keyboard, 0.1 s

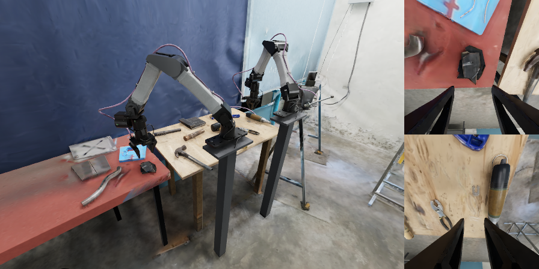R 377 526 1310, 0 100 -1, 76 0 64, 33. L -279 531 740, 2 100 -1, 78 -1 63, 62. Camera 646, 0 50 87, 100 0 0

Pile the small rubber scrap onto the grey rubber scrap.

-
